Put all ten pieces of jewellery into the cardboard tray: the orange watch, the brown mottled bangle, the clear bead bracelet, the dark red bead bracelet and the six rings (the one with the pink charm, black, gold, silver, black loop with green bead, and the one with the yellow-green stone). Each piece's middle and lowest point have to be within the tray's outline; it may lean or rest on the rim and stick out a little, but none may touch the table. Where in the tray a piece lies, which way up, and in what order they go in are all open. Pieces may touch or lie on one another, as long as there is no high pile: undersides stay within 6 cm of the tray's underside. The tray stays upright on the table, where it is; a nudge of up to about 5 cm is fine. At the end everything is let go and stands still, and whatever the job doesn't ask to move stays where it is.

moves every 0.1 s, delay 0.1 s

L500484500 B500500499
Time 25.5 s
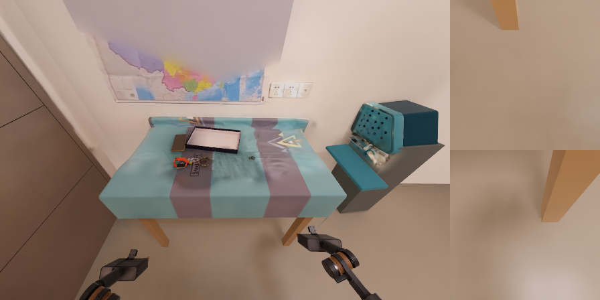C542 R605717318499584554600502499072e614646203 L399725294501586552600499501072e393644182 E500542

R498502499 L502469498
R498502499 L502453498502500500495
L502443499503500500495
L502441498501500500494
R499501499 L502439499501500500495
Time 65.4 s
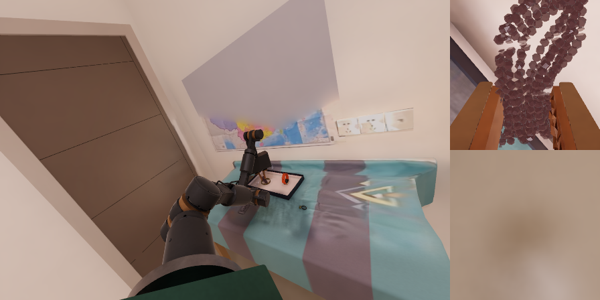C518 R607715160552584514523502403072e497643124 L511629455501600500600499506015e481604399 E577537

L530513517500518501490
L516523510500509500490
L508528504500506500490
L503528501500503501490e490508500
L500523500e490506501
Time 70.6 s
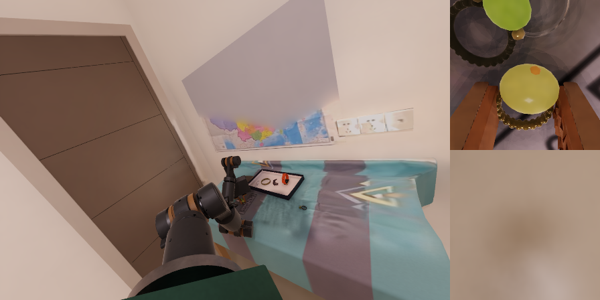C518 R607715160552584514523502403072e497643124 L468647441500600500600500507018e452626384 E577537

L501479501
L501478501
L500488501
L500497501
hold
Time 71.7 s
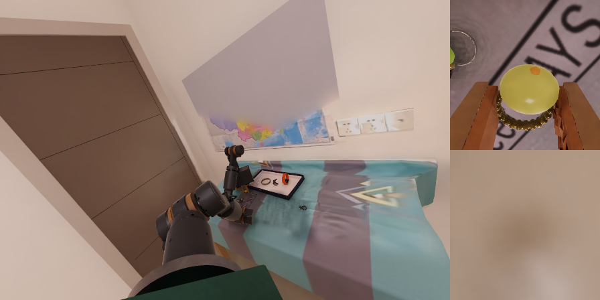C518 R607715160552584514523502403072e497643124 L479637449500600501600500494017e458616394 E577537

L545498532500518500490
L538503527500514500490
L531508522500511500490
L518516513500507500490
L507522505500503500490
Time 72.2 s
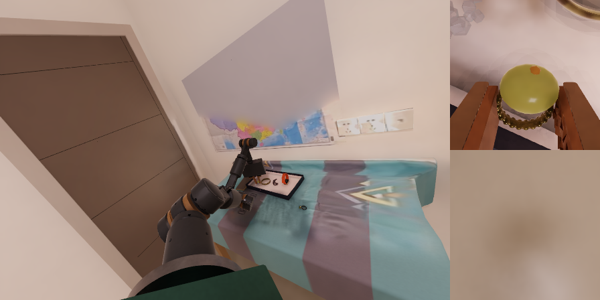C518 R607715160552584514523502403072e497643124 L500640464501600501594500466017e464605404 E577537

L502521500
L500516499
L500508500
L499503500
L500501500
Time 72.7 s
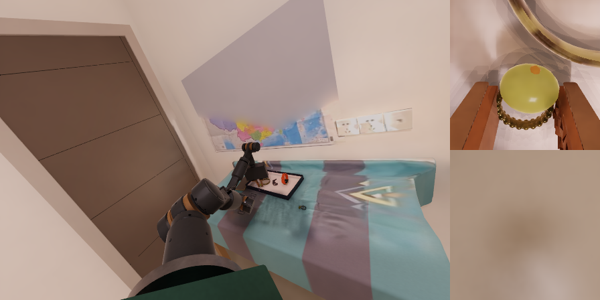C518 R607715160552584514523502403072e497643124 L501647464501600501593500465017e464606403 E577537

hold
hold
L500500500500500500514
L500500500500500500512
L500500500500500500506
hold
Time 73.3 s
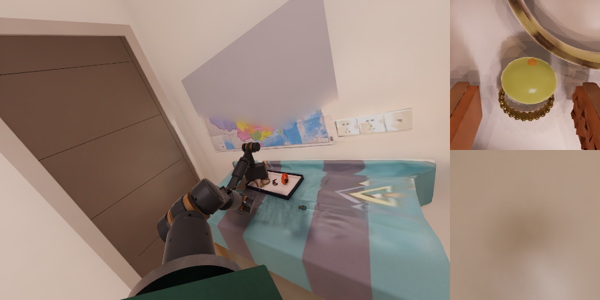C518 R607715160552584514523502403072e497643124 L501647464501600501593500464029e464606403 E577537

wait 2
L499484500
L499469499
L489471497500490500500
L477479494500481500500
L470491492500476500505
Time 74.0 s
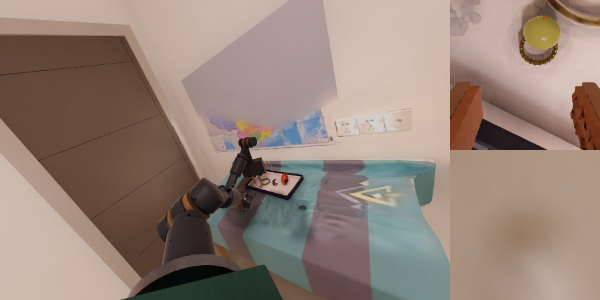C518 R607715160552584514523502403072e497643124 L497637463501600501597500474029e464604404 E577537

L467500490500472500505
L465503488500471500505
L466503489500472499500
L470502490500472499500
L473501491500471500500
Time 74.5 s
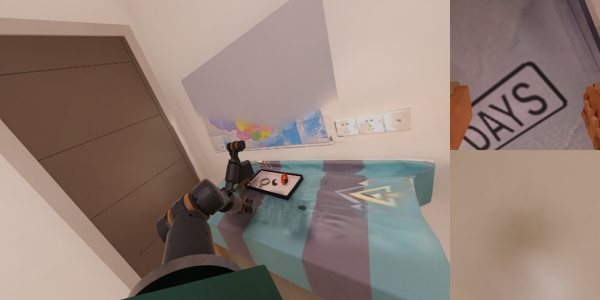C518 R607715160552584514523502403072e497643124 L481636458501600501598499522036e462611399 E577537

L473503491500472500500
L472504491500473500500
L471508490500479500500
L469513490500486499500
L481509494500493500500
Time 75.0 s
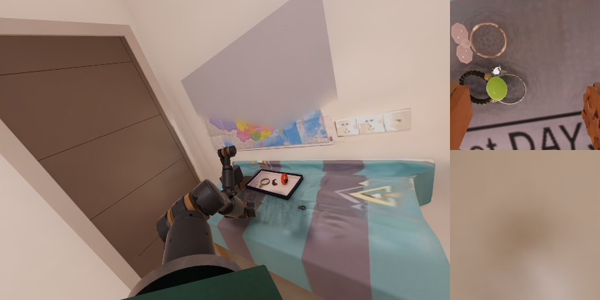C518 R607715160552584514523502403072e497643124 L464639453501600501574499567036e461616393 E577537

L495502498
hold
hold
hold
L501510500500496499500
L501520499500493499500
